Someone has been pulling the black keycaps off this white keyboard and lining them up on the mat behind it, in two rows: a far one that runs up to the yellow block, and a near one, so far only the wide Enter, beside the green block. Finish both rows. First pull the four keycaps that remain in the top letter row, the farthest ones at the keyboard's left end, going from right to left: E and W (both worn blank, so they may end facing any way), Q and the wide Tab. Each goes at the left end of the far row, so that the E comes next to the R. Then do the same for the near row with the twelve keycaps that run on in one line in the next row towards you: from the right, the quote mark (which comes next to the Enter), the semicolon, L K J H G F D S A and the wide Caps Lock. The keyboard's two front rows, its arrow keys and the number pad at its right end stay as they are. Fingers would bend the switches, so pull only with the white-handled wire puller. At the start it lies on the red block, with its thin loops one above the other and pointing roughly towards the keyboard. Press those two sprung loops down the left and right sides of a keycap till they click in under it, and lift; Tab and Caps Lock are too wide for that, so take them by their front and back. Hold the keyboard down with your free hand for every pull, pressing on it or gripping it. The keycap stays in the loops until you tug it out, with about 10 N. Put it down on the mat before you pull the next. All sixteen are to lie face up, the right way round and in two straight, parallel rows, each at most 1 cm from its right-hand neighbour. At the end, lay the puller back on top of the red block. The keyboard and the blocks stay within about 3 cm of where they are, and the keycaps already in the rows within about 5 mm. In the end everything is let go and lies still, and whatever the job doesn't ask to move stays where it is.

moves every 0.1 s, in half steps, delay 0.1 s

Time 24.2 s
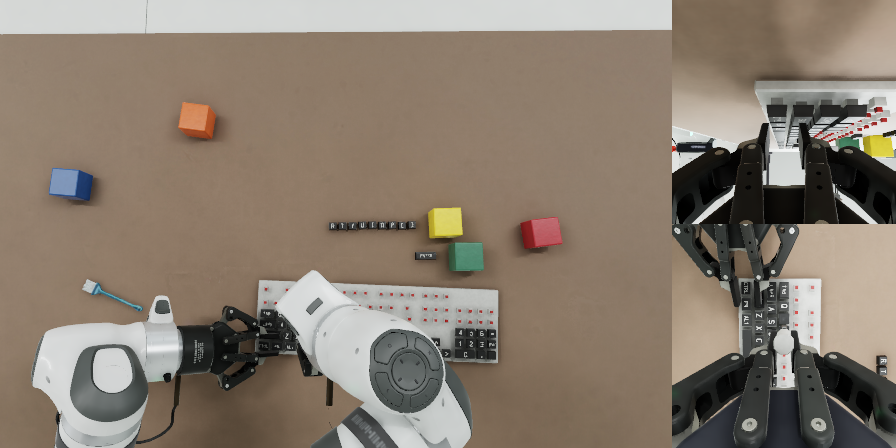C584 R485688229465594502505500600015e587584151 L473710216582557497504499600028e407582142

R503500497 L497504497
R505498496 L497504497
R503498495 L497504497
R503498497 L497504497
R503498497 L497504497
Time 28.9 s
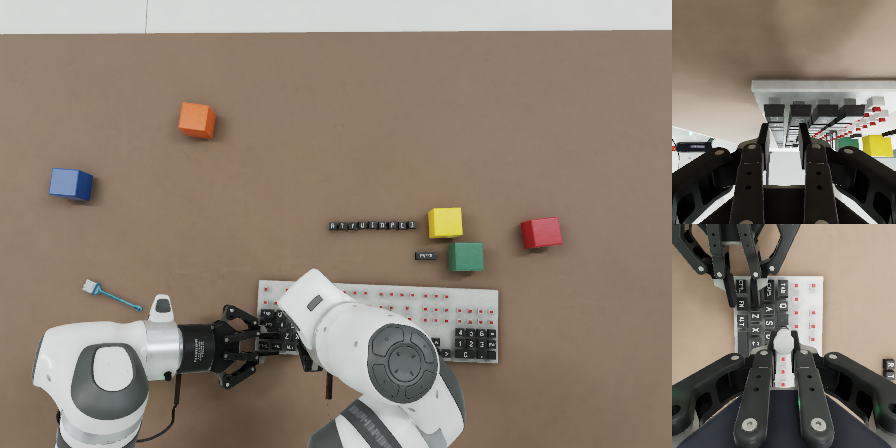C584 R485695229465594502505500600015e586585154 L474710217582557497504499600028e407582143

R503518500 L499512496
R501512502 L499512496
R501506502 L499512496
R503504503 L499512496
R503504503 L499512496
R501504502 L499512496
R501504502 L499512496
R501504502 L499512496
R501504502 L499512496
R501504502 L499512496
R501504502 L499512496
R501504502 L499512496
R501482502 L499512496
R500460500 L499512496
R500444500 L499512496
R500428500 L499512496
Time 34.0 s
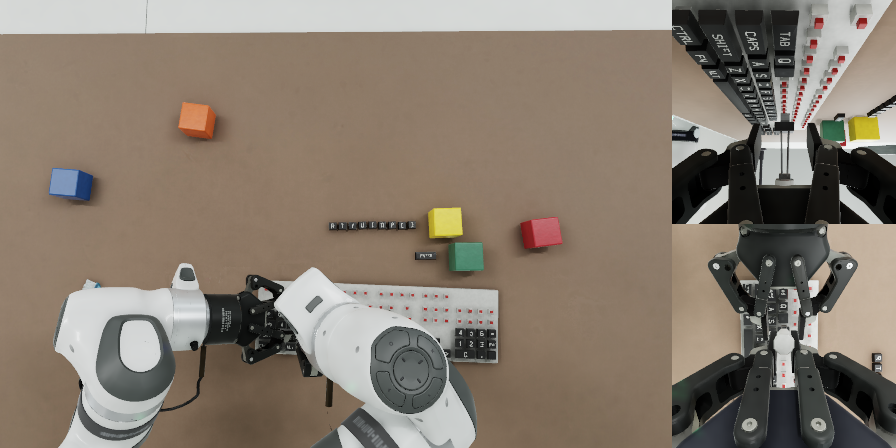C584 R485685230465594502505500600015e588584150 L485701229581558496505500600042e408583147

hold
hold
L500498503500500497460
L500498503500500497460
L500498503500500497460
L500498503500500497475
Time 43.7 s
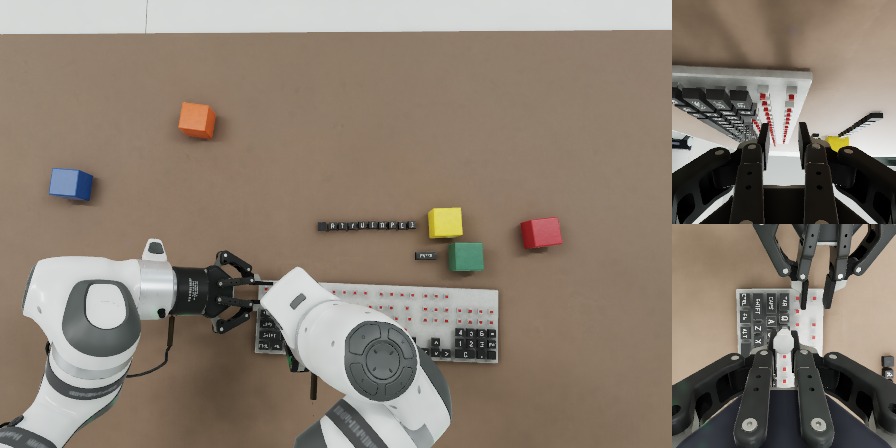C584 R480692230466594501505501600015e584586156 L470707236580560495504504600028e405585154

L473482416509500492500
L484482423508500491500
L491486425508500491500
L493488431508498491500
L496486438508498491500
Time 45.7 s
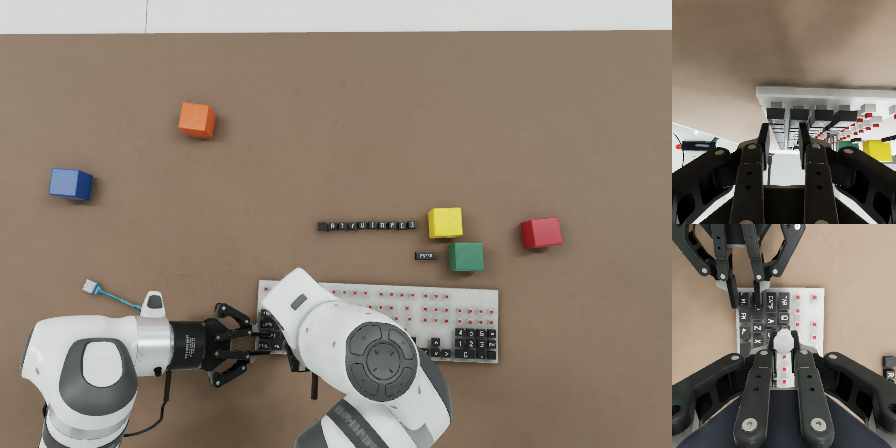C584 R481693230465594501505501600015e584586156 L470710216581558494505502600028e406582142

L499488496
L500492497
L501496502
hold
L503502503
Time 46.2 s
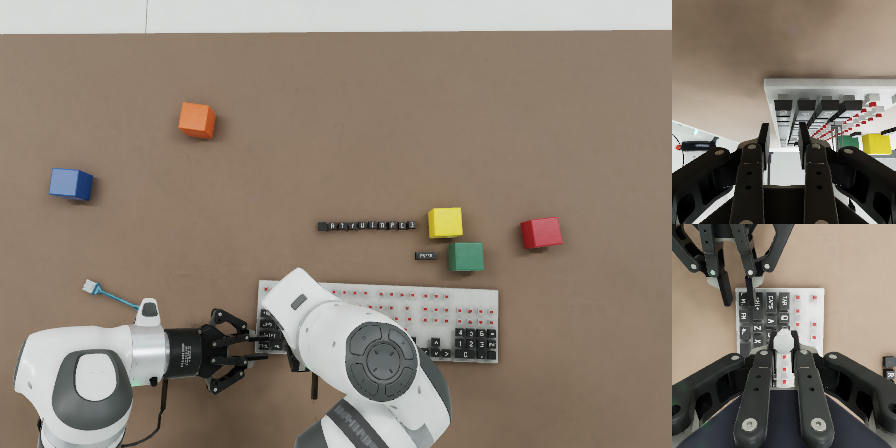C584 R481693230465594501505501600015e584586156 L469708215582558497505499600028e406582138

L503504503
L503504503
L503504503
L503504503
L503504503
L503504503
L503504503
R502510499 L503508503
R502516499 L503512503
R503524497 L504512505
R503528497 L504510505
R504520499 L504508507
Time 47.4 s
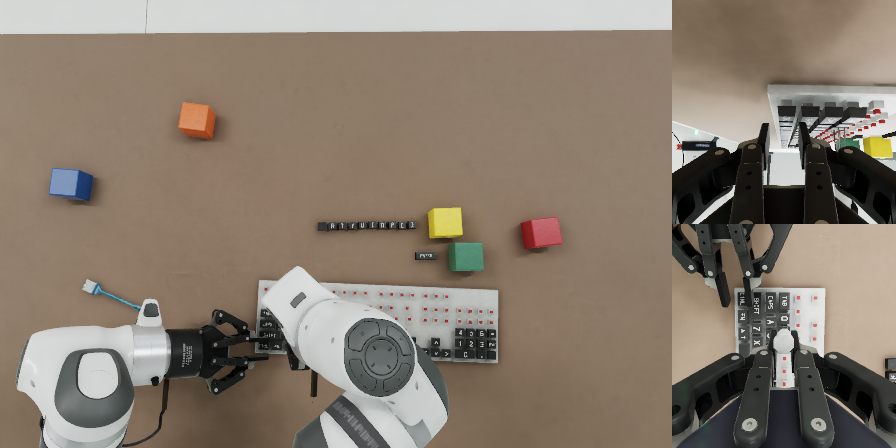C584 R480695230465594500504501600015e584587157 L469709215582557496504501600028e406582140

R505508496 L502508509
R506506495 L502510509
R506506495 L502510509
R506506495 L502514509
R505502496 L501514507
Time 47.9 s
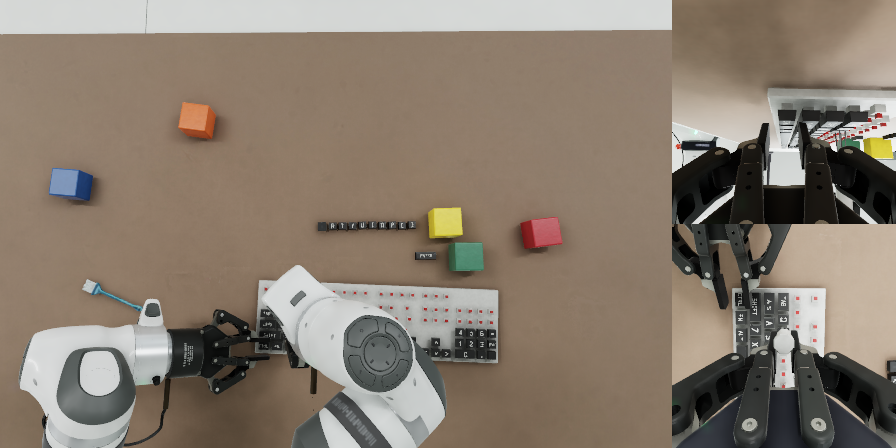C584 R480696230465594500504501600015e583587158 L469710215582557496504501600028e406582141

R505496496 L501514507
R505496496 L499514506
R505498496 L499514506
R505498496 L499514506
R505498496 L499514506
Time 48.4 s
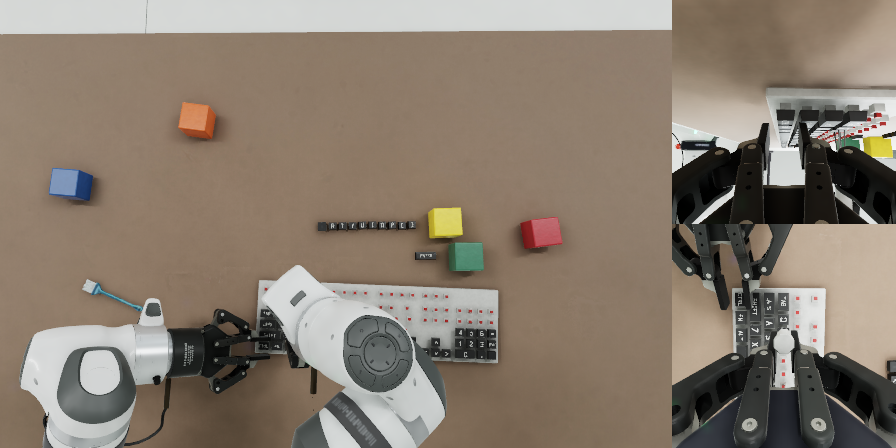C584 R480696230465594500504501600015e583587158 L470710215582556496505501600028e406582141

R505498496 L498514504
R505496496 L497512503
R505496496 L497514503
R505496496 L496514501
R505498496 L496512501
R505498496 L496512501
R505498496 L496512501
R505498496 L496512501
R505496496 L496512501
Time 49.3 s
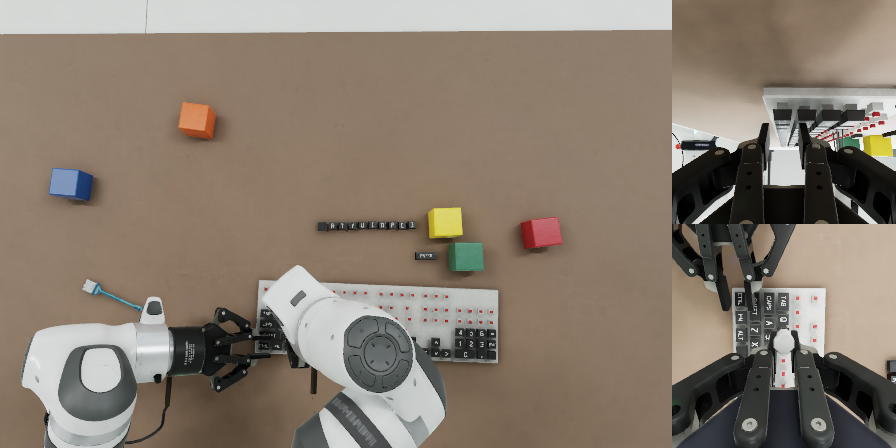C584 R480696230465594501504501600015e583587158 L470710216583556496505500600028e406582142

R503496497 L496512501
R502496496 L496512501
R502496496 L496512501
R502496496 L496512501
R500474497 L496512501
R500452497 L496512501
R500440497 L496512501
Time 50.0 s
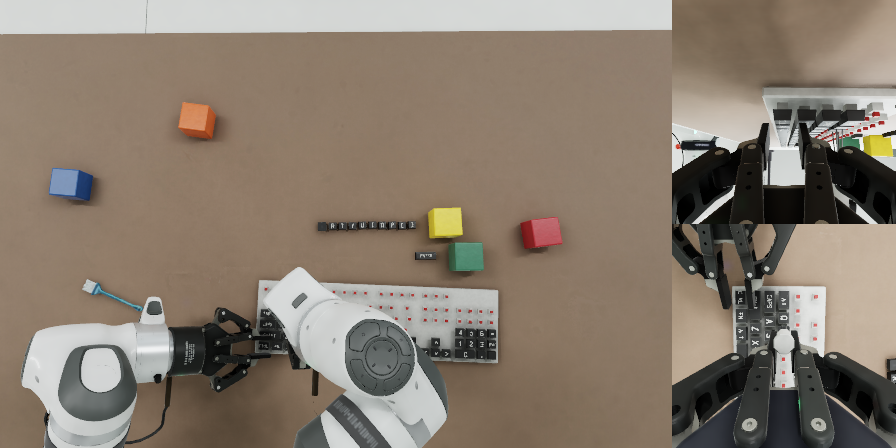C584 R481696230466594501504500600015e584586157 L470710216583556496505500600028e406582142

R499430498 L496512501
R495430504 L496512501
R495432507 L496512501
R494452508 L496490501
R492468509 L496468501
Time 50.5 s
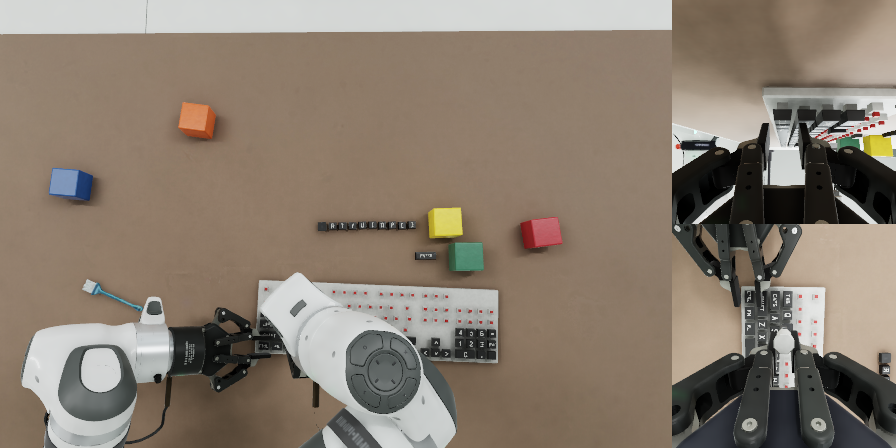C584 R481688228466594501503500600015e585585153 L470710216583556496505500600028e406582142

R492478512 L480458516500500503514
R492482512 L464448532500500503514
R492482512 L478442552500500503513
R492484512 L495440563
R492488509 L506450552
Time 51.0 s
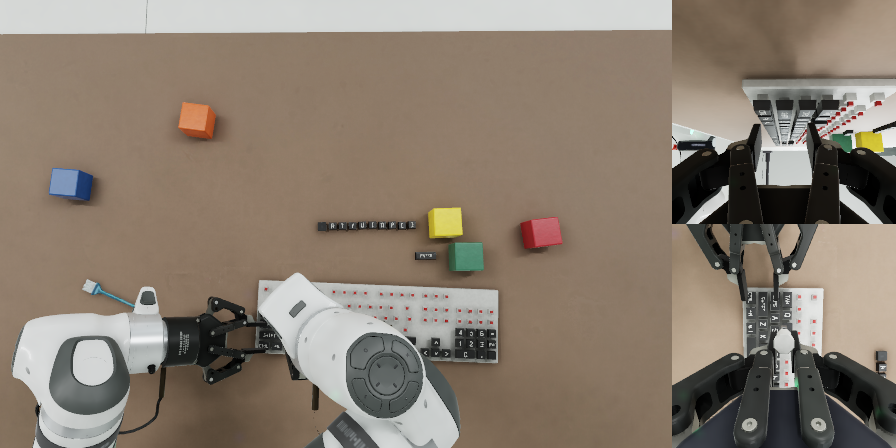C584 R481686229466594501504500600015e586585153 L469705223582557498504498600042e406582143

R494494505 L523464535
R494500502 L533476522493502501500
R494504499 L537484514493502501500
R494506499 L536486512494502502500
R494506499 L529486513
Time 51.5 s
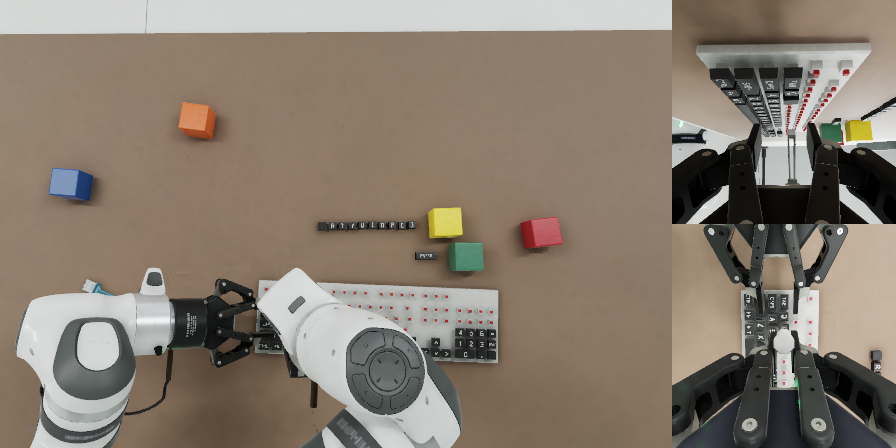C584 R481684230466594501505500600015e586585153 L474702228583556496506498600042e406583145

R494504499 L524486511
R494502499 L522486508
R496500501 L521486506
L522484505497496503500
L522484505497494503500
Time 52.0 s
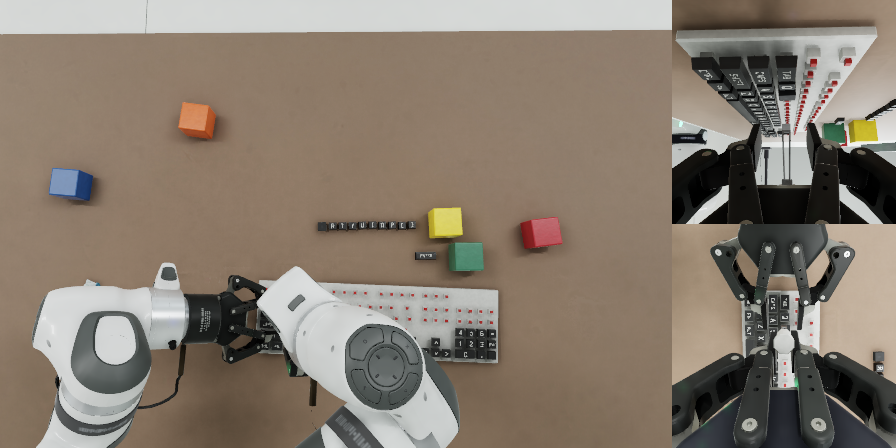C584 R481685230466594501505501600015e586585153 L478702228582557495507499600042e407583147

L519484505497494503500
L512484506
L507484505
L502482506
L501484507
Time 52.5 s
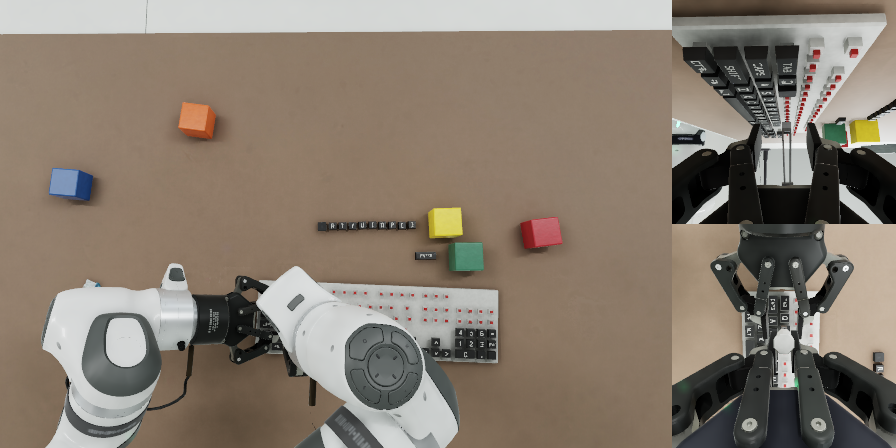C584 R480685230466594501505501600015e586585153 L481702228582557495507499600042e407583147

L501484507
L501484504
L501488502
L499490498
L496492495
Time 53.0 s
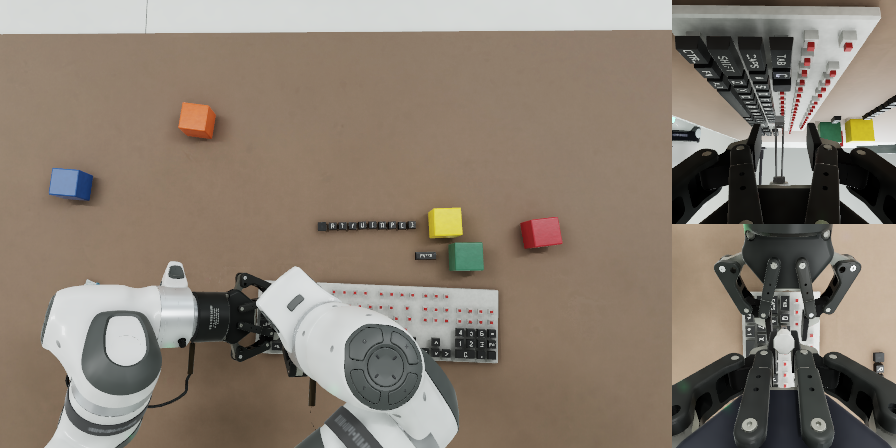C584 R480685230466594501505501600015e586585153 L481701230582557496505500600042e407583147

L496494495
L496494495
L495496494
L495498494
L495500494
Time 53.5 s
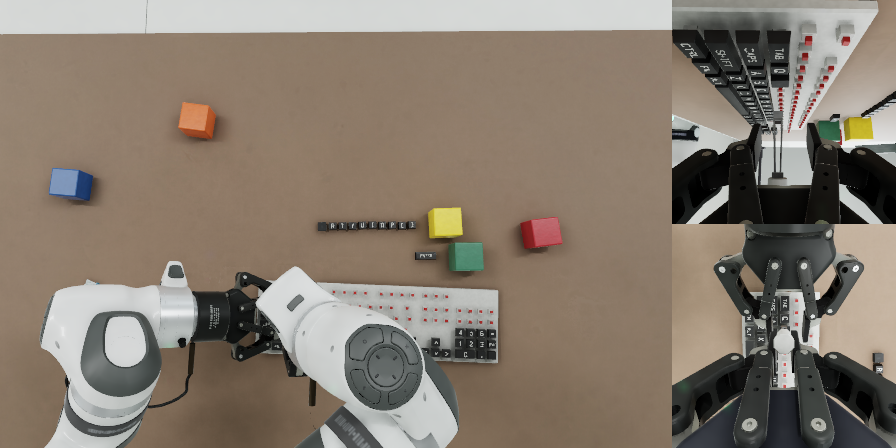C584 R480685230465594501505501600015e586585153 L481700230582557497504500600042e407583146

L495502491
L495504491
L496504493
L497502497
hold
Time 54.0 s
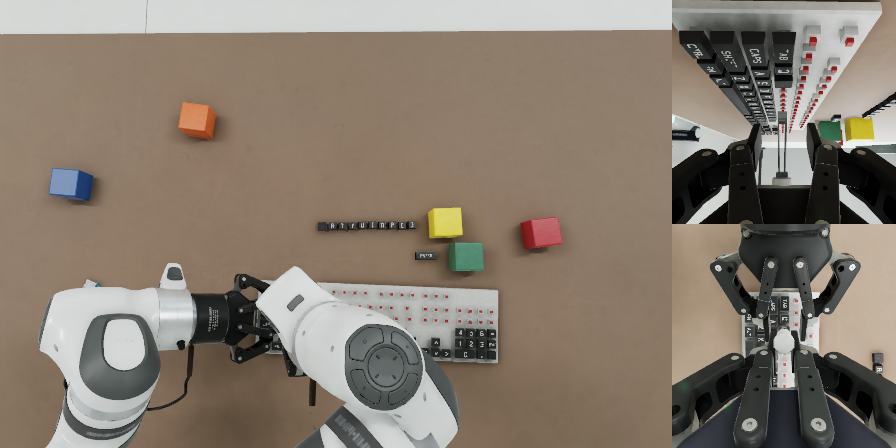C584 R480685230465594501505501600015e586585153 L481700229582558496504500600042e407583146

hold
hold
L500500500500502500460
L500500500500502500460
L500500500500502500460
L501500502499500498476
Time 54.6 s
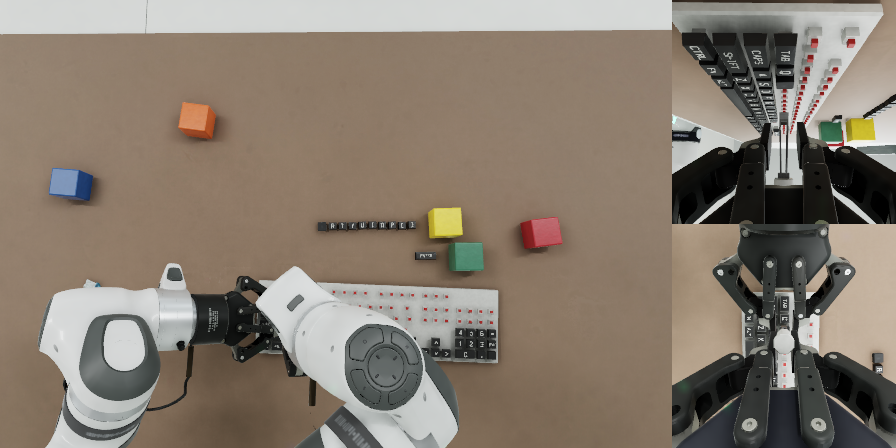C584 R480685230465594501505501600015e586585153 L481700229581558496505500600009e407583146

L500498503499500498491
L500498503499500498493
L500498503499500498493
L501498502499500498493
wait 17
L501500502502500499521
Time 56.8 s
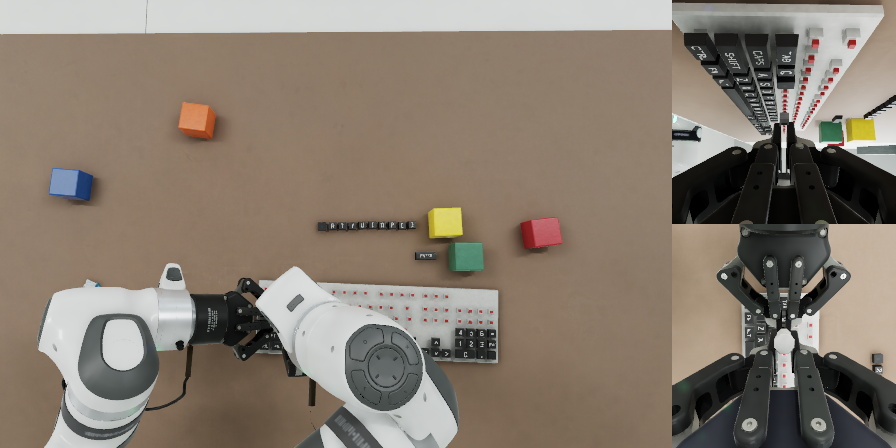C584 R480685230465594501505501600015e586585153 L481700229582558496505501600007e407583146

L501500502502500499521
L503500503502500499521
L498504504501500502510
R495490504 L496508501
R494488505 L494510499
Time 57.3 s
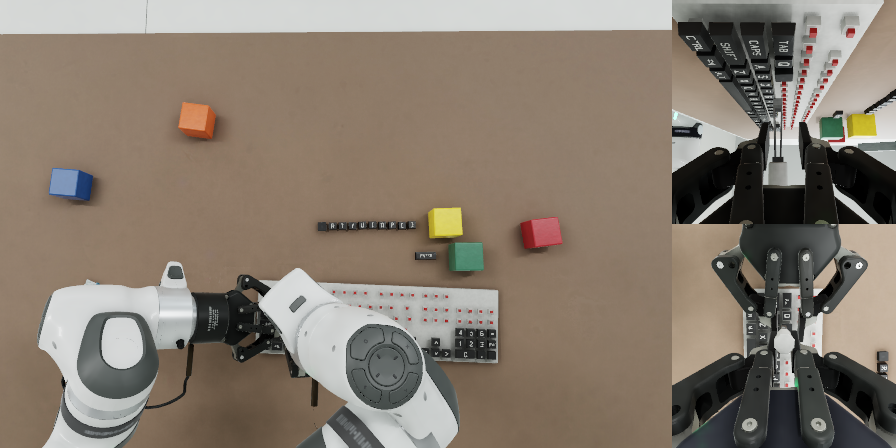C584 R481686229466594500505502600015e586585153 L482699229582557495505500600028e407583146

R494488505 L494510499
R494490505 L494510499
R497492503 L494510499
R498496501 L494510499
L496508498
L475506497
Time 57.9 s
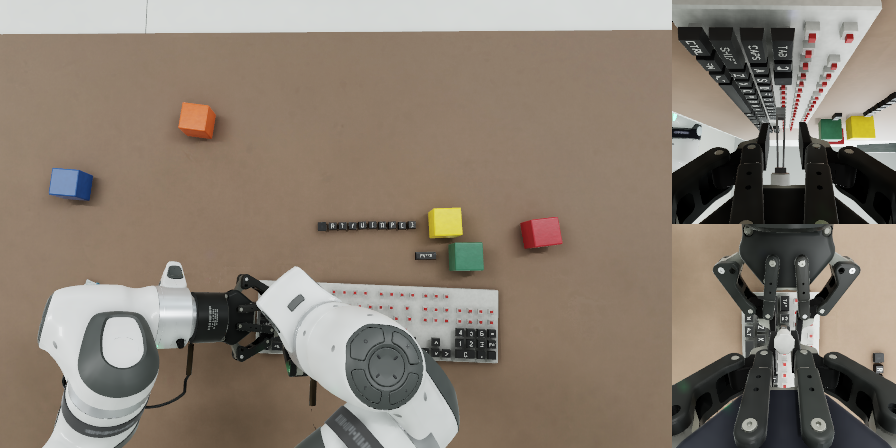C584 R480685230465594501505501600015e586585153 L481700229582557496505501600028e407583146

L451504496
L432506483
L425508468
R502514499 L443510446
R502526499 L463508432505504496500
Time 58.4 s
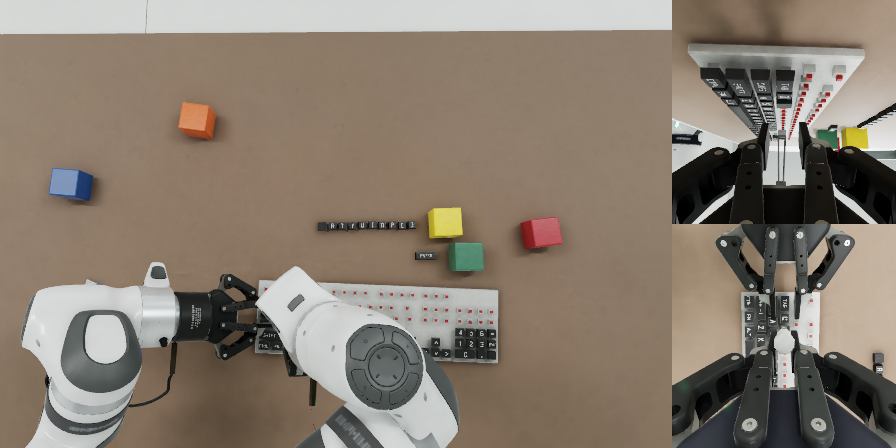C584 R480685230465594501505501600015e586585153 L471704228581558496504502600028e406583146

R502534499 L480502431506504498500
R502536499 L492498439507502496500
R499536498 L498494453506500495500
R496532501 L504492461506500495500
R494530499 L508492468506500495500
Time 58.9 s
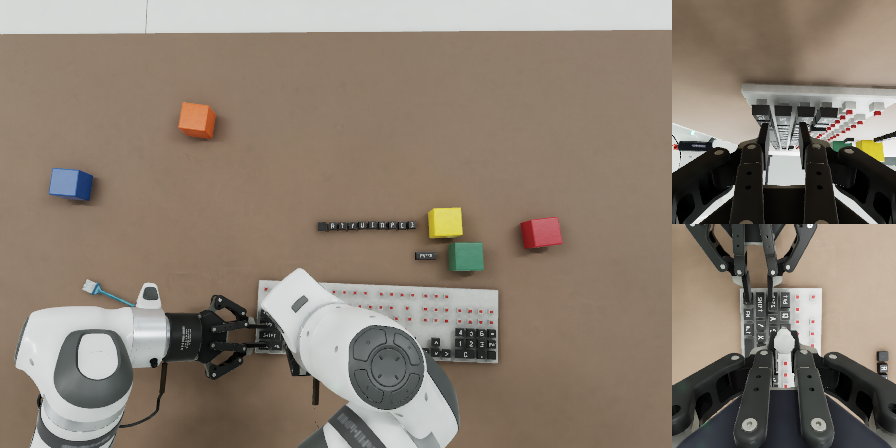C584 R481688229466594501505501600015e585585154 L468709219581559494505503600028e406582144

R493526501 L511490473508500494500
R493524501 L511488478509500495500
R493520501 L510486481507500496500
R493518501 L510486481506500498500
R494516499 L509486480506500498500
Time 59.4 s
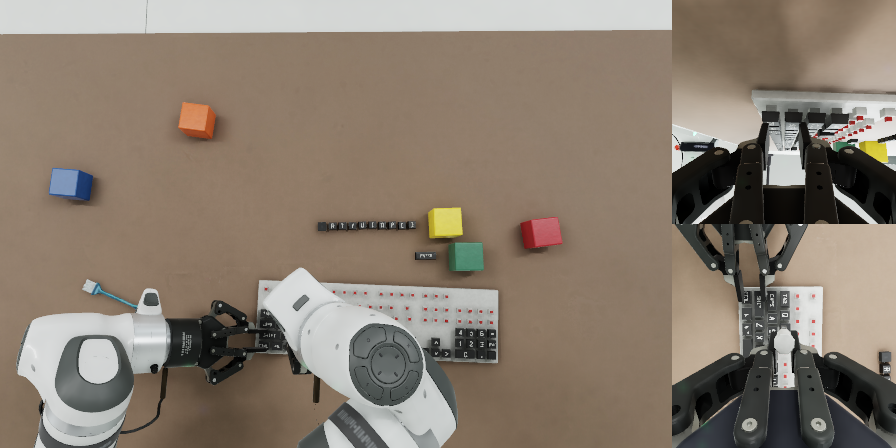C584 R481690229466594501505501600015e585585155 L468710218581558494505503600028e406582143

R494516499 L509486480506500498500
R494514499 L509486480506500498500
R494510499 L508486481
R494506499 L502488490
L500488500
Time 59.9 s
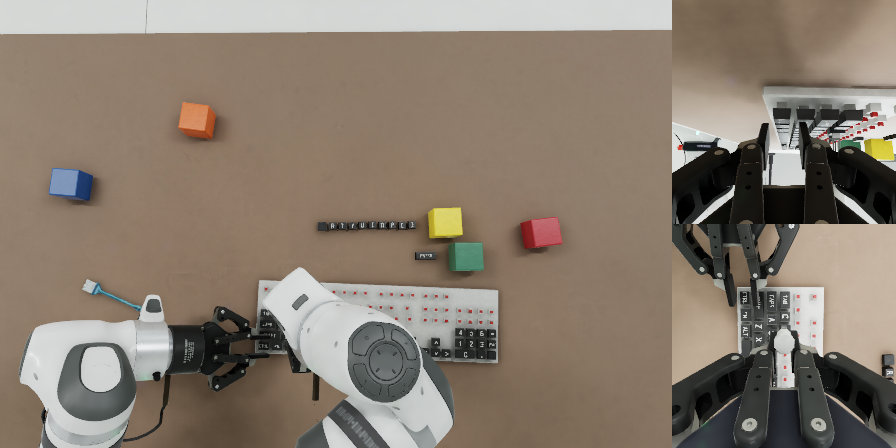C584 R481692229465594501505501600015e585586156 L470709215581558494506501600028e406582141

R499504498 L499492506
R500508500 L501498507
R500514500 L501502507
R501514502 L501504504
R503514500 L501504504
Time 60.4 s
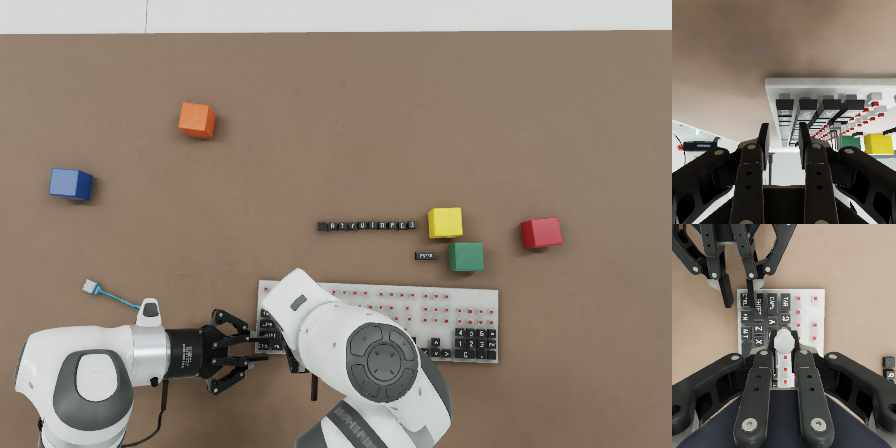C584 R480692229465594501505501600015e584586156 L469708215581558496505500600028e406582138

R503514500 L501504504
R503514500 L501504504
R503514500 L501504504
R503514500 L501504504
R504512499 L501504504
R504510499 L501504504
R504508499 L501504504
R504504499 L501504504
